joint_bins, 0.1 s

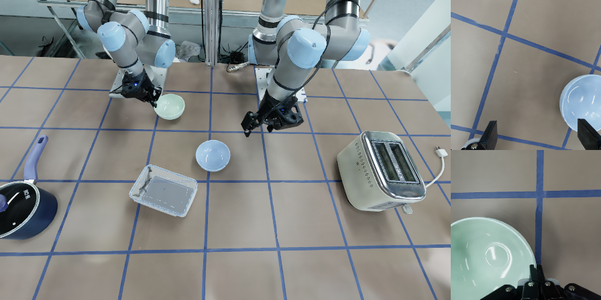R joints 75 -126 156 -120 -81 -15, 217 -247 64, -1 16 -99, 1 -99 -16, 3. L joints -95 -89 -119 -58 82 -24, 439 167 178, 5 -15 -99, 35 -93 16, 87. Camera 812 19 706, -50 6 -87, 2 100 6

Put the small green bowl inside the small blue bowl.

137 133 117 132 128 137 0 128 128 128 128 128 128 255
